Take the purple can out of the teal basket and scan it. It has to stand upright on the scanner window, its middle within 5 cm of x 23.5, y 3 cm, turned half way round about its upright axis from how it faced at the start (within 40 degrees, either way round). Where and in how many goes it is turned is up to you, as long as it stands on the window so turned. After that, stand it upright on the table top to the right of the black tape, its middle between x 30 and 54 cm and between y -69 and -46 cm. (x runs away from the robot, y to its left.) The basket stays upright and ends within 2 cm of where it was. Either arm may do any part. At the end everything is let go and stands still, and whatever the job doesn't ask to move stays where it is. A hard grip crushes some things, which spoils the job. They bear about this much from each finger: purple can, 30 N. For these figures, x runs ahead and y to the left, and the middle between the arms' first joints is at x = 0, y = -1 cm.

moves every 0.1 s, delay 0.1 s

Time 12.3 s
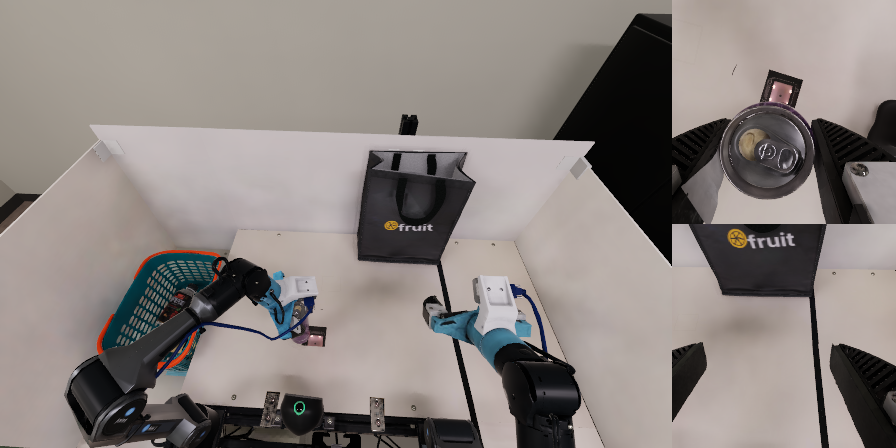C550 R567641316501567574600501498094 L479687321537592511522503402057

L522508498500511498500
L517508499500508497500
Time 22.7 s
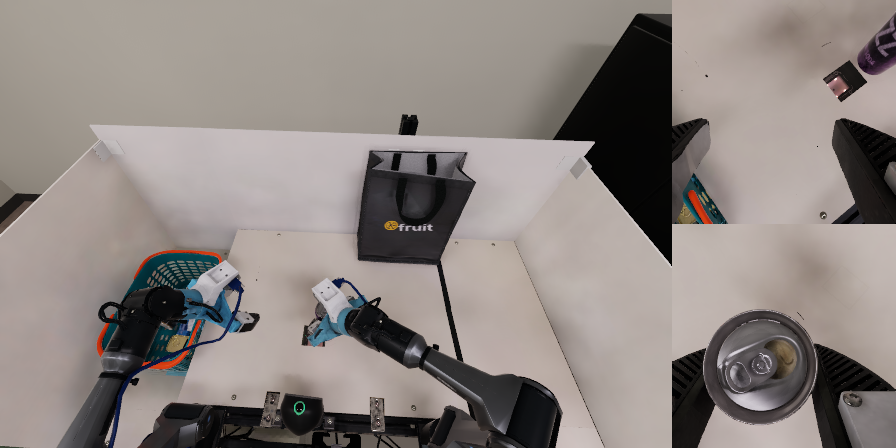C550 R499685326466584541578501562056 L445675323535582546578502437093

R547498510500513500500
R546499510500513500500
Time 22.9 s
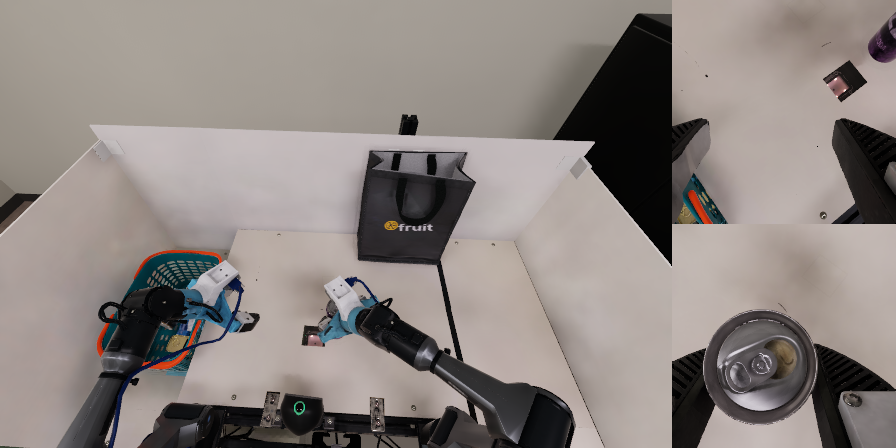C550 R508685328470584544584501555056 L445675323535582546578502437093

R546499510500513500500
R545499509500513500500
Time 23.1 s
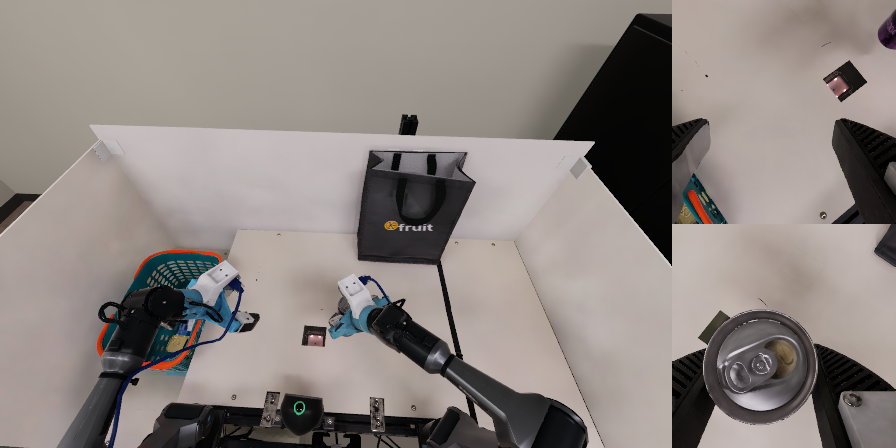C550 R514685329472584546587501550056 L445675324535582546578502437093

R545499508500513500500
R545500508500513500500
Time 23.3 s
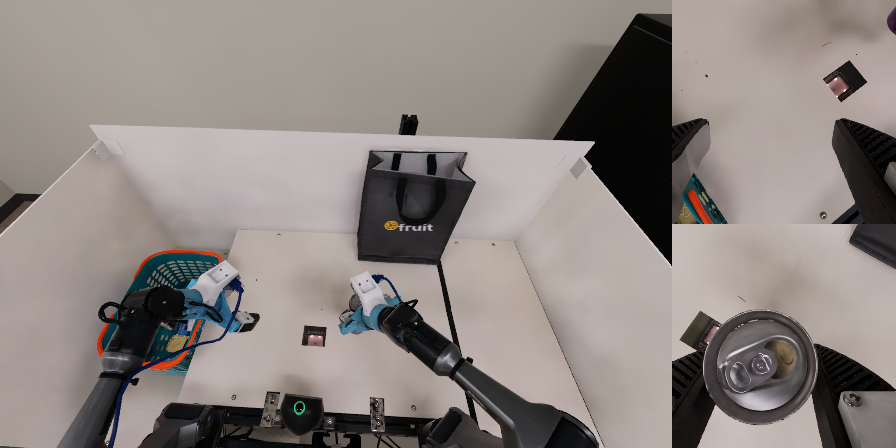C550 R521684331476584548590501543056 L445675324535582546578502437093

R544500507500513500500
R544500507499512500500
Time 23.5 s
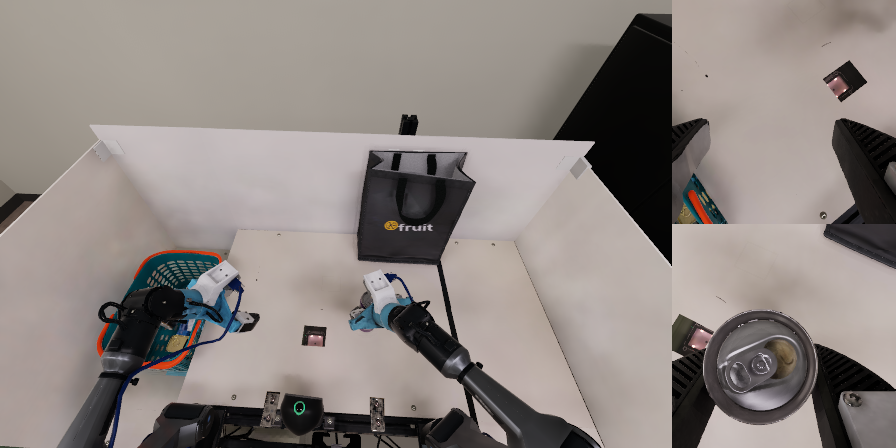C550 R529684333480584550593501536056 L445675323535582546578502437093

R543500507499512500500
R543501507500512500500
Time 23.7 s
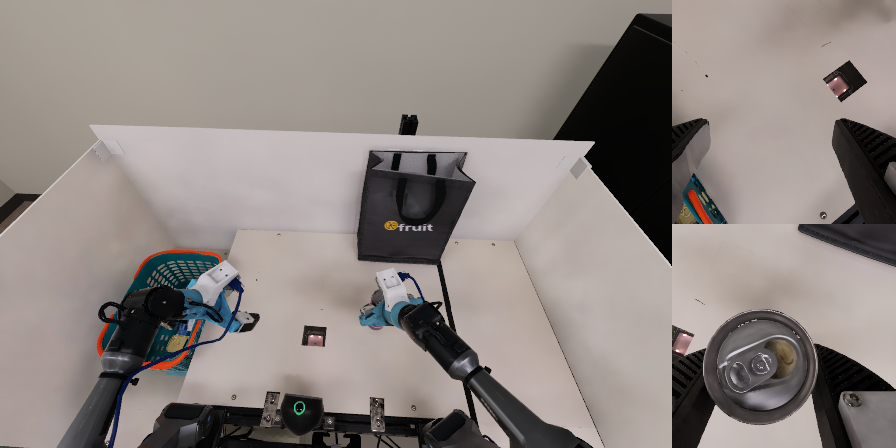C550 R538684335485584551596501527056 L445675323535582546578502437093

R543501506500512500500
R543501506500512500500
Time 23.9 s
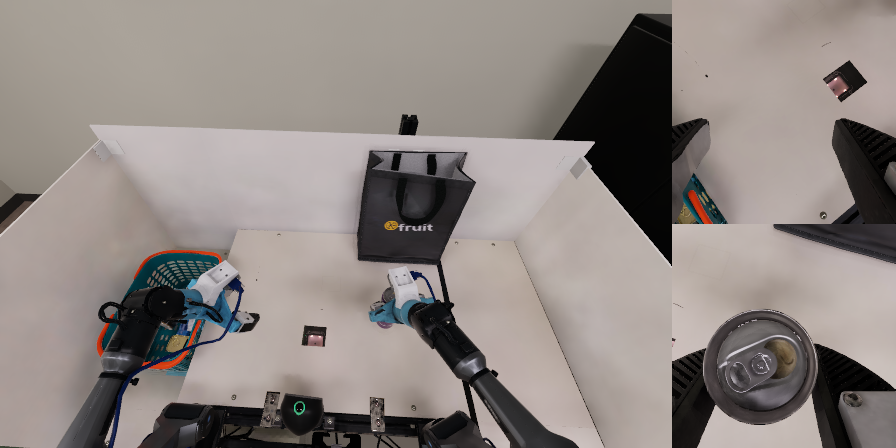C550 R545684336489584552598501519056 L445675324535582546578502437093

R542500507500512500500
R541499507500511500500
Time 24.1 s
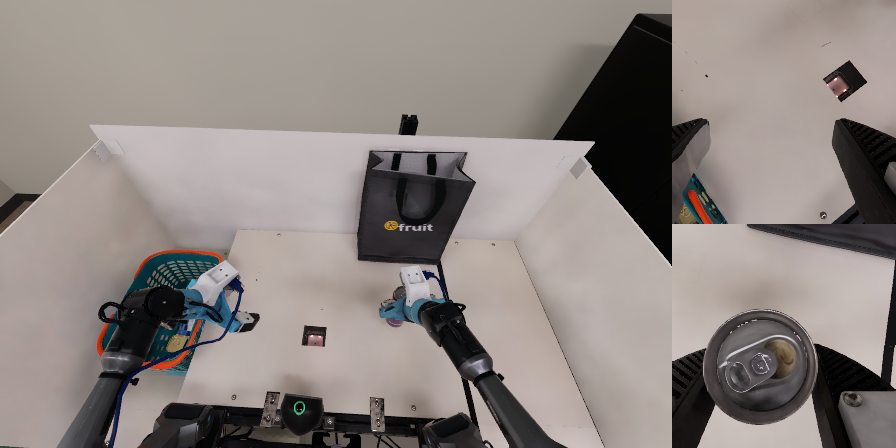C550 R553684337493585553599501512056 L445675324535582546578502437093

R541499507500511501500
R541499508500511501500
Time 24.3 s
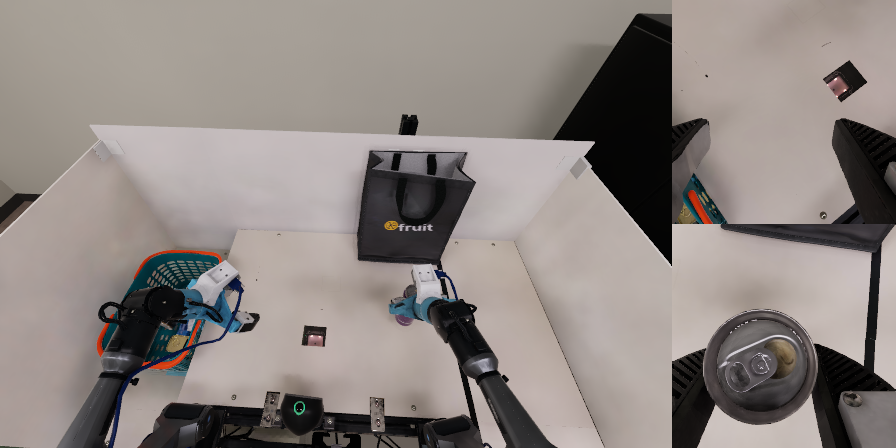C550 R558685338496585553600501507056 L445675323535582546578502437093

R541498509501512501500
R541498510501512500500
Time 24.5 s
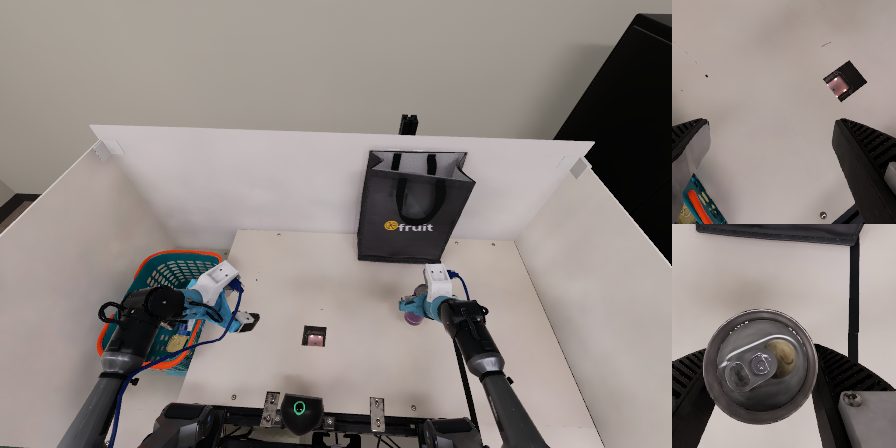C550 R567685338500585553600501498056 L445675324535582546578502437093

R541498512501512500500
R541498513502512500500
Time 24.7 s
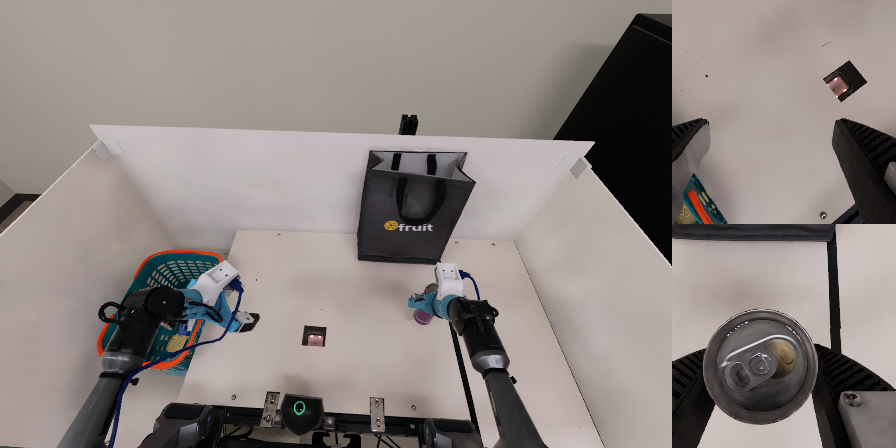C550 R572685339503585552600501492056 L445675323535582546578502437093

R541497514502512500500
R542497514502512500500
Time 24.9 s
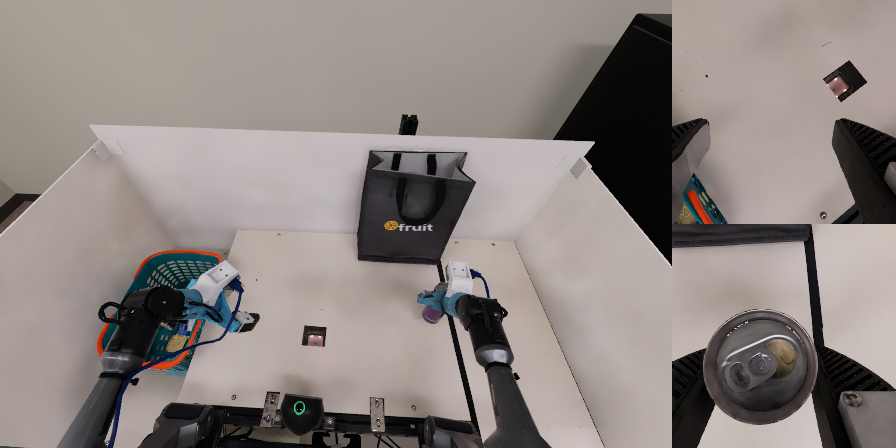C550 R581685341508585551599501483056 L445675324535582546578502437093

R542496514502512500500
R543497514502512500500
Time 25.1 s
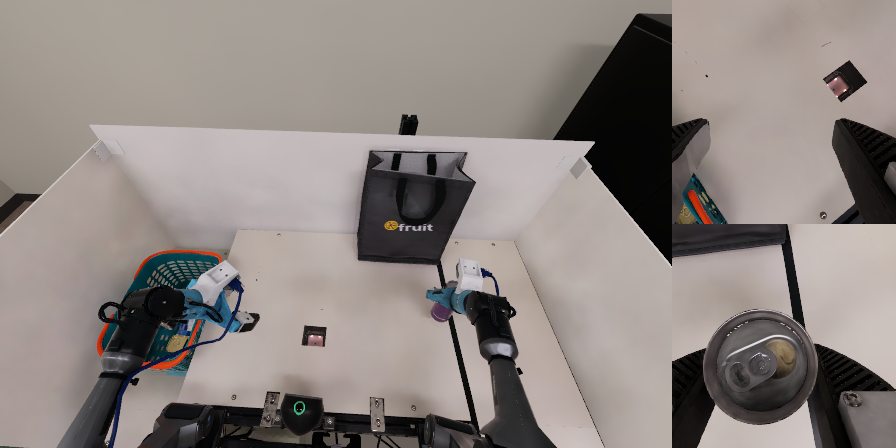C550 R588685342512585551597501476056 L445675324535582546578502437093

R543497514502512500500
R543497513502512500500
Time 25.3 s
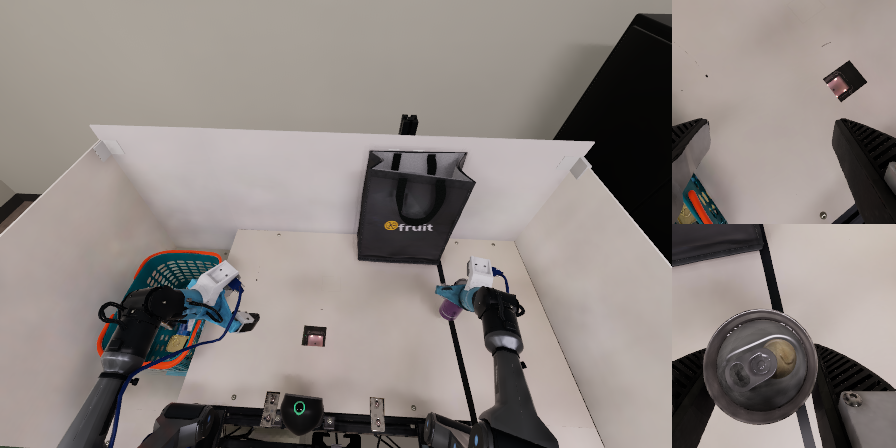C550 R595685344515586549595501469056 L445675324535582546578502437093

R543497513502512500500
R543498513502512500500
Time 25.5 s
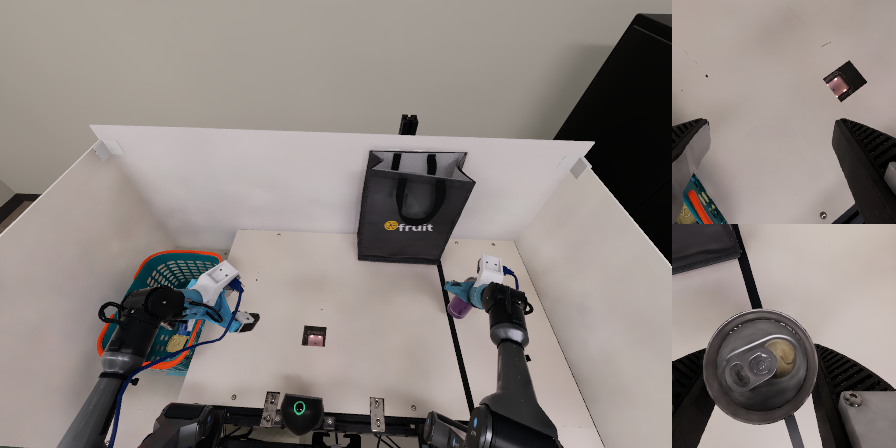C550 R602685345518586548593501463056 L445675324535582546578502437093

R544499513503512500500
R544500513503511500500
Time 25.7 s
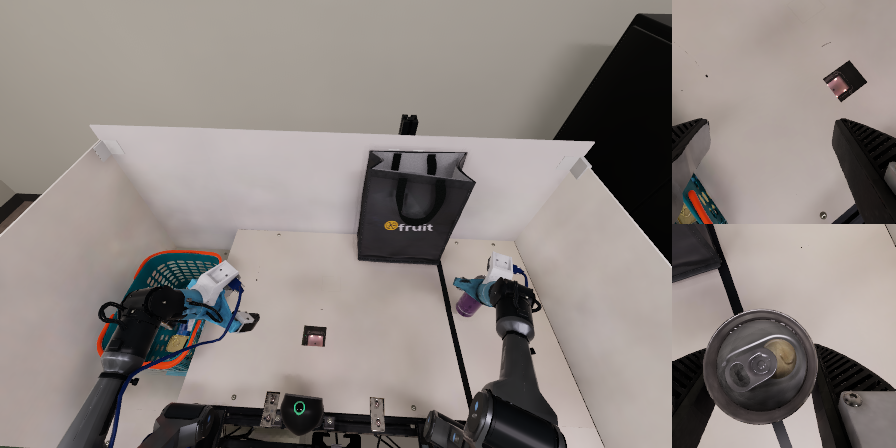C550 R609686346521586547590501457056 L445675324535582546578502437093

R543503512502509500500
R540505512502508500500
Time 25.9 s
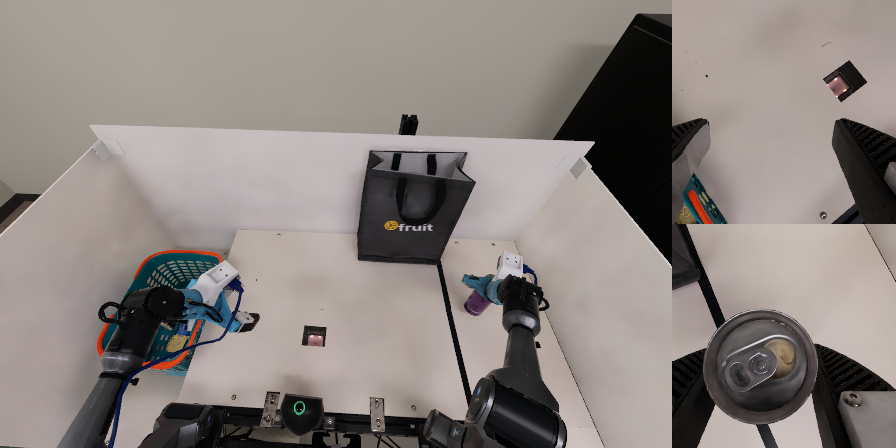C550 R616687348524586546588501452056 L445675324535582546578502437093

R528503509502505499500
R522506508502503499500
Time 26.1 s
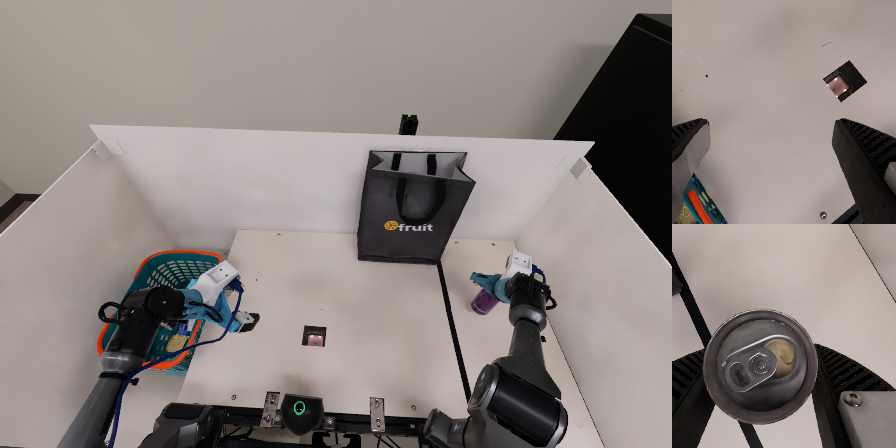C550 R620689348525586545586501450056 L445675324535582546578502437093

R519507507502503499500
R519507507502503499500
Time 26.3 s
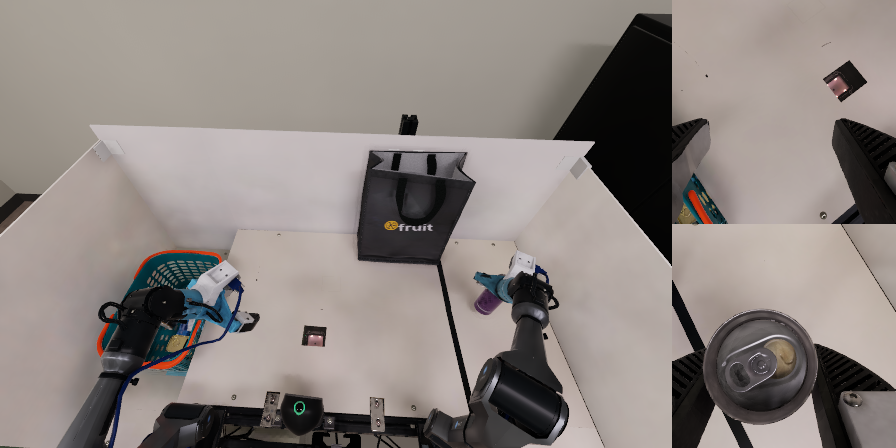C550 R622690349525586545586501449056 L445675324535582546578502437093

R514508506502502499500
R510507505503502499500
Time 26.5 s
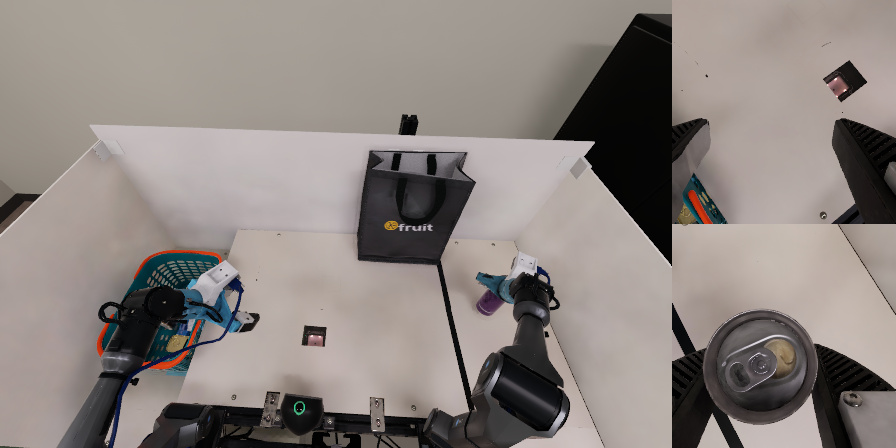C550 R625692349526586544585501448056 L445675324535582546578502437093

R507507504
R505509502
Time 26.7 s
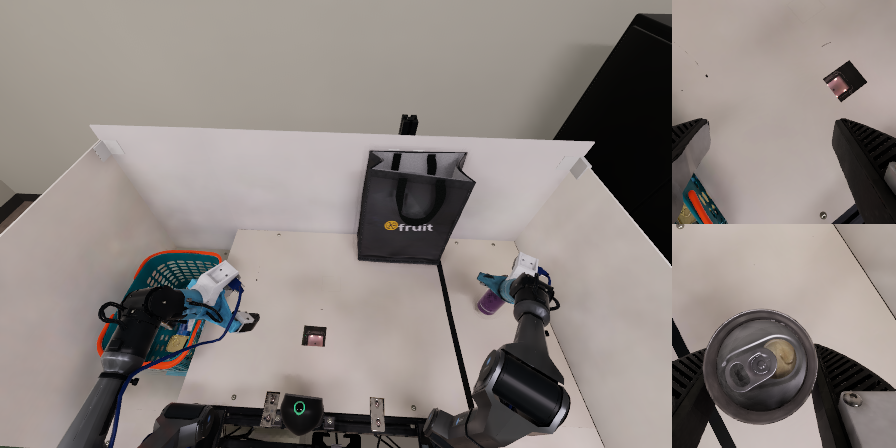C550 R626693350527585545585501447056 L445675324535582546578502437093

R504508500
R503507500
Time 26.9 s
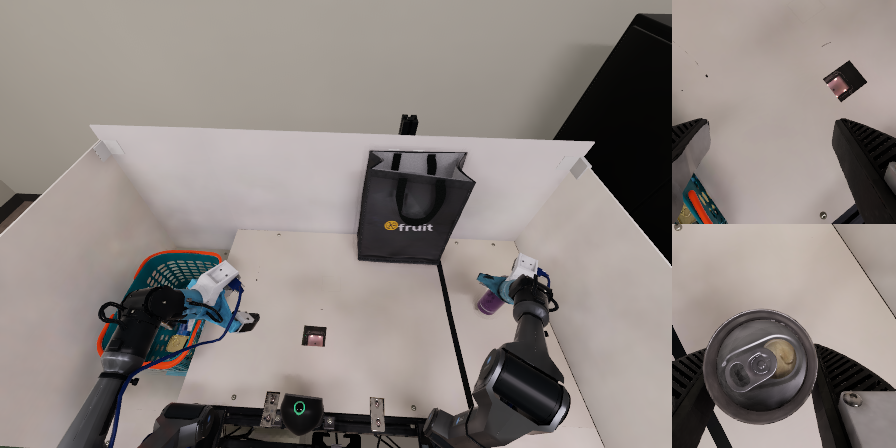C550 R626694350527585545585501447056 L445675324535582546578502437093

R502508500
R502509501
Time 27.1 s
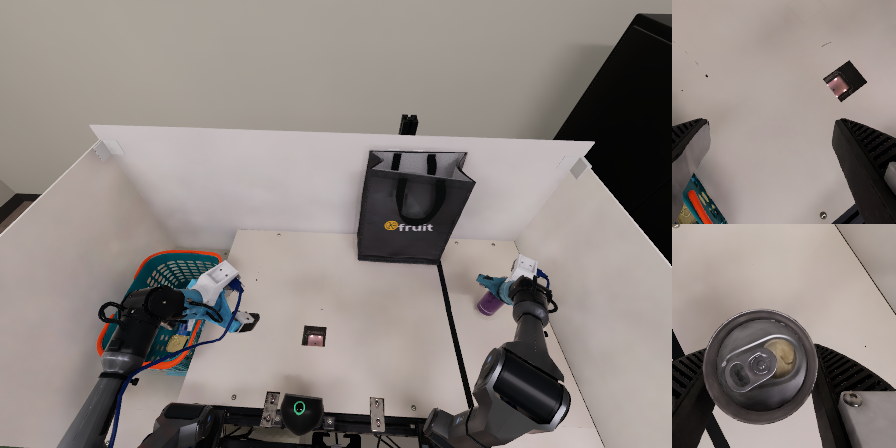C550 R626695350527585546585501447056 L445675324535582546578502437093

R502507501
R502504501
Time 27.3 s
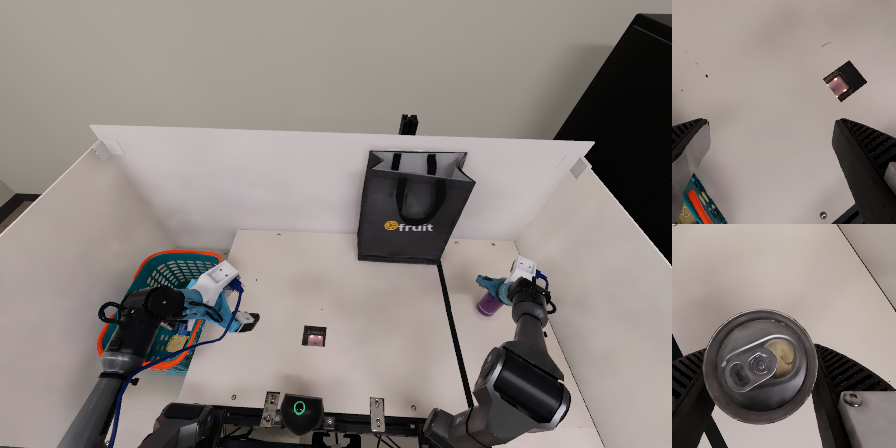C550 R626697350527585545585501447056 L445675324535582546578502437093

R502502500
R502501500
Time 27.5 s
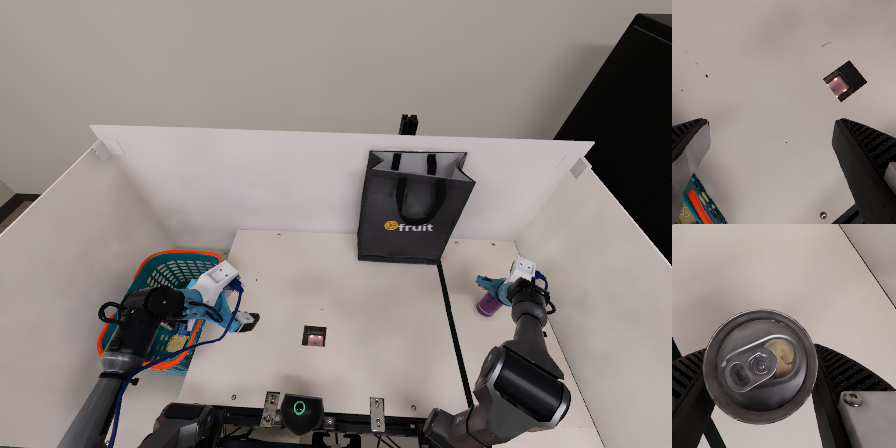C550 R626697350527585546585501447056 L445675324535582546578502437093

hold
hold
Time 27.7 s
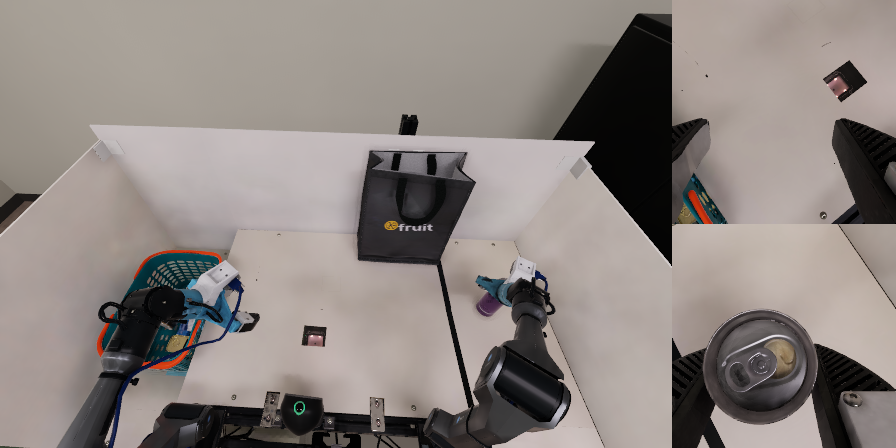C550 R626697350527584546585502447056 L445675324535582546578502437093

hold
hold
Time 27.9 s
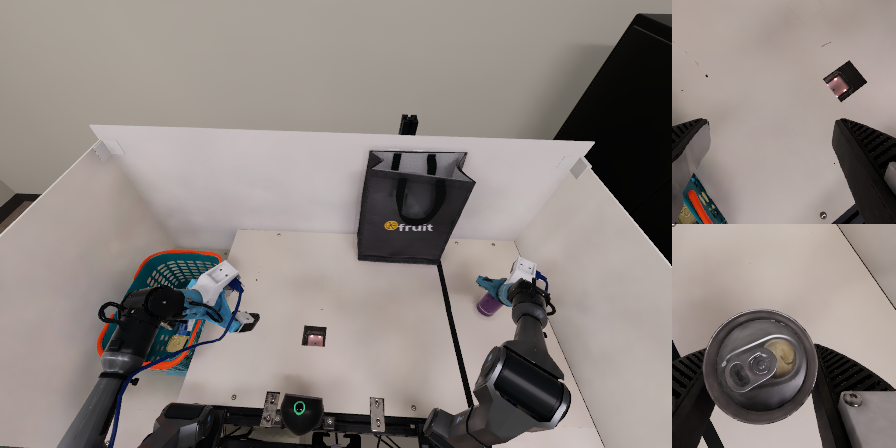C550 R626697350527584546585502447056 L445675324535582546578502437093

hold
R500500500499501500539
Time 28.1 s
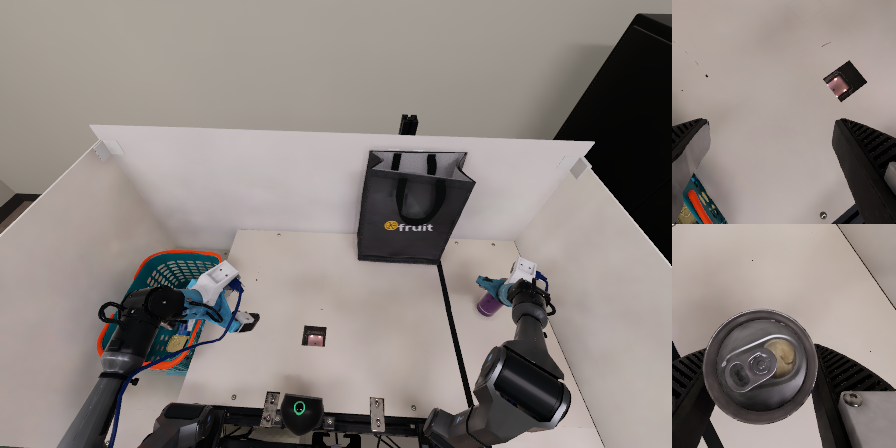C550 R626697350527584546585502447062 L445675324535582546578502437093

R500500500500501500539
R499500501500500500526
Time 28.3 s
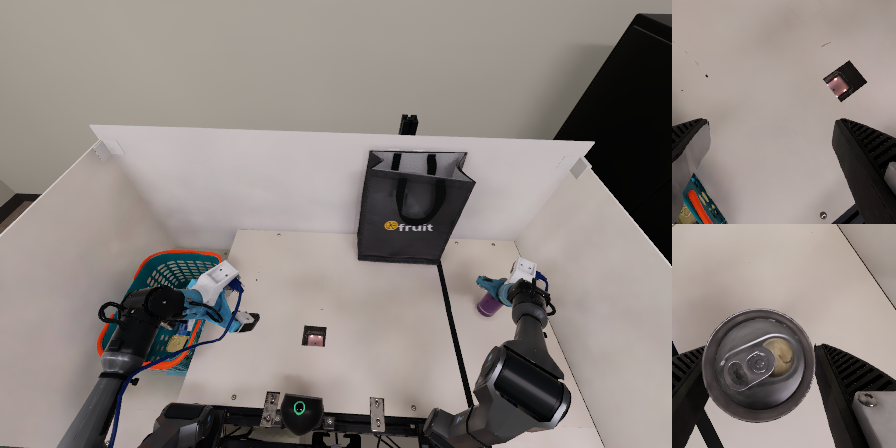C550 R626697350528584546584502446087 L445675324535582546578502437093

R499500501500500500507
hold
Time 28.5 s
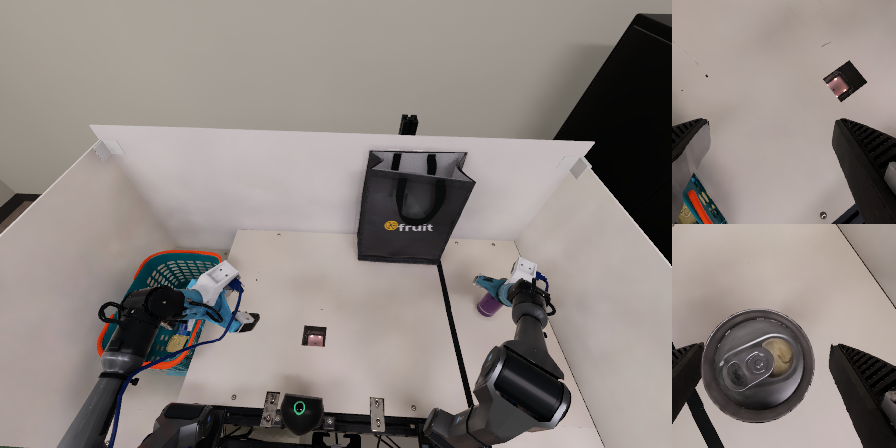C550 R626697350528584546584502446093 L445675324535582546578502437093

hold
hold
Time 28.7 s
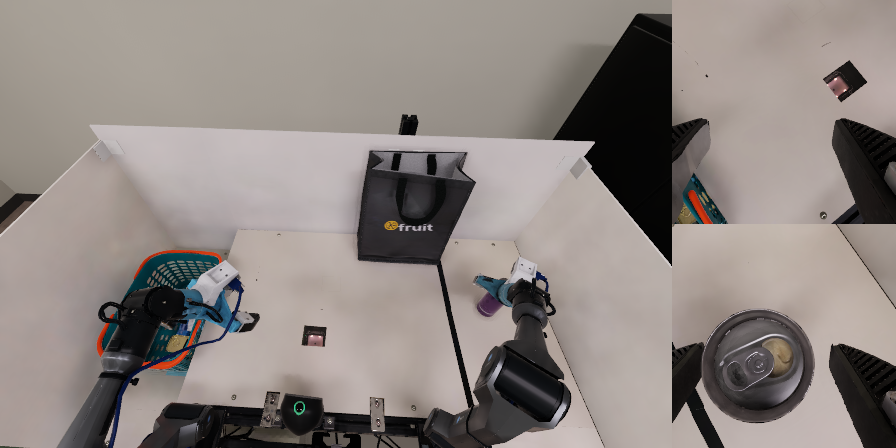C550 R627697350528584546584502446093 L445675324535582546578502437093

hold
hold
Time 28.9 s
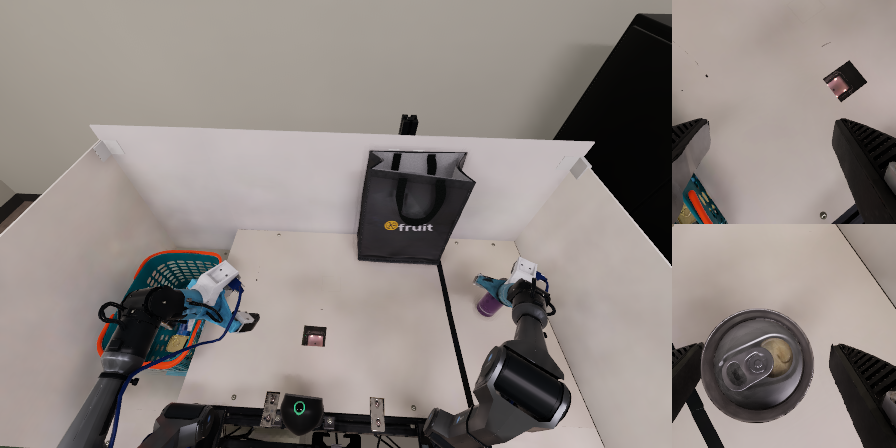C550 R626697350528584546584502446093 L445675324535582546578502437093

R496488493
R492476486
R487464477
R484456473
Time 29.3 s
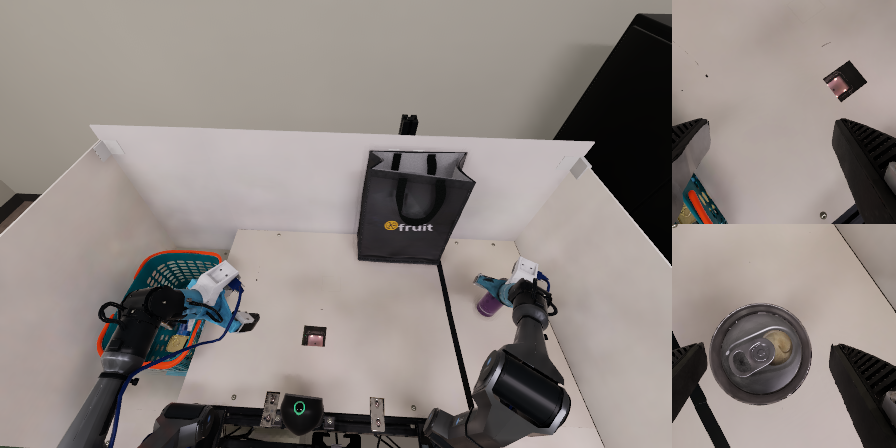C550 R624692347528584546584502446093 L445675324535582546578502437093

R483453471
R484452470
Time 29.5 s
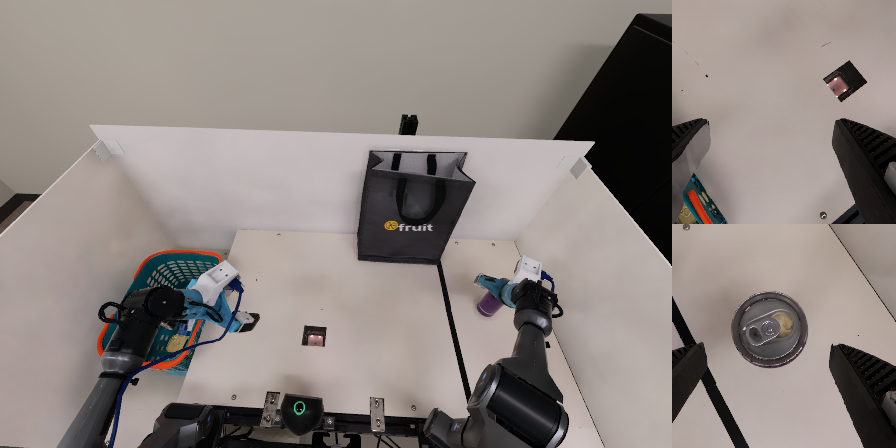C550 R621683342527584546585502447093 L445675324535582546578502437093

R490467478
R496483487
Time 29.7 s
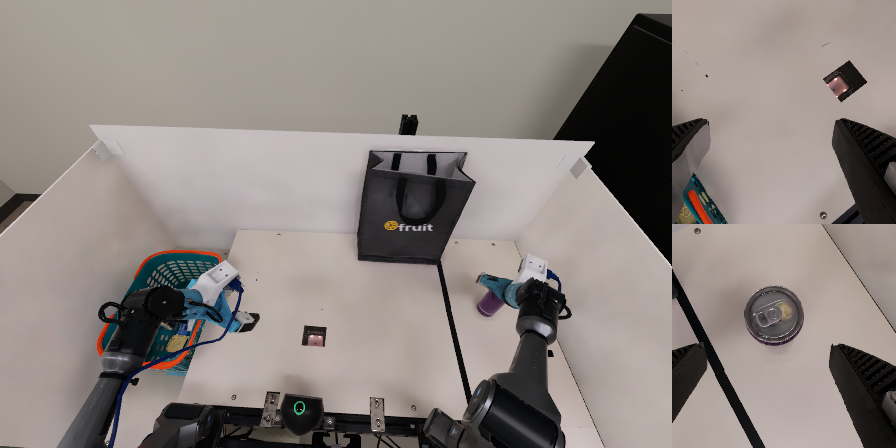C550 R619677340527584547585502447093 L445675324535582546578502437093

R499494493
R500497495
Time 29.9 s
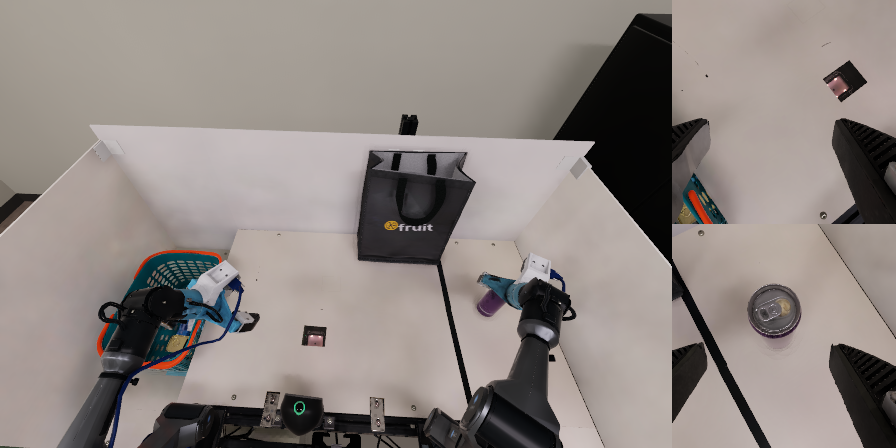C550 R619677339527584546585502447093 L445675324535582546578502437093

R500496496
R500496496
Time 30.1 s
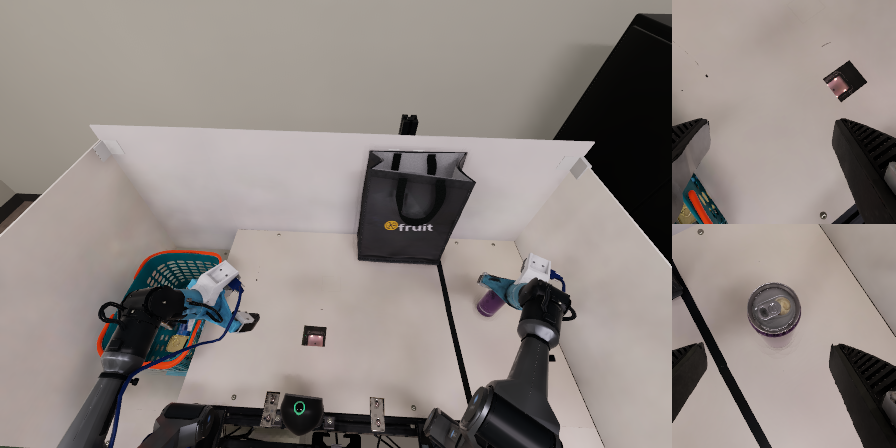C550 R619677339527584546585502447093 L445675324535582546578502437093

R500496497
R500496499
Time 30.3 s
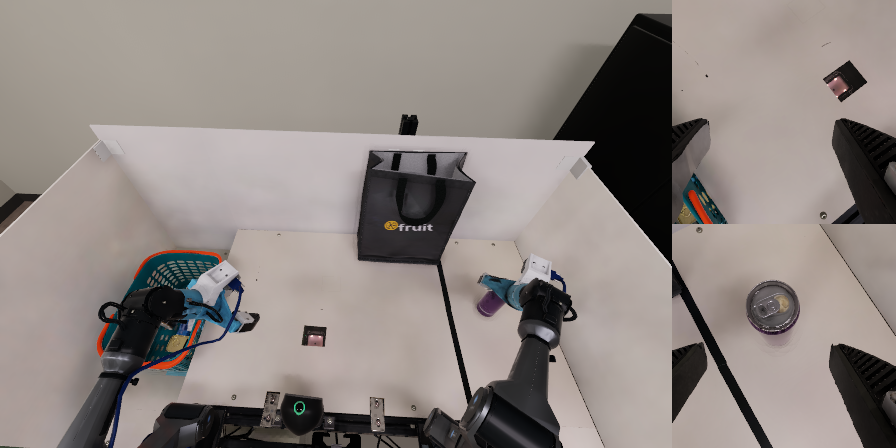C550 R619677338527584546584502446093 L445675324535582546578502437093

R500498500
hold
